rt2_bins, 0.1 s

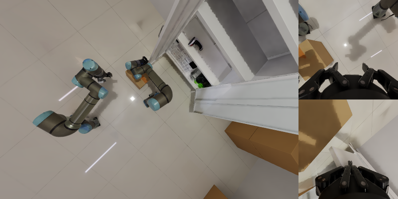R 462 -512 279, 12 -87 -48, 82 -18 53, 0. L 405 7 398, 0 0 -100, 24 97 0, 88. Camera 100 -156 1301, -8 -17 -98, -38 -90 19

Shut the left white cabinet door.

0 124 126 128 128 128 127 254 128 128 128 128 128 128 0
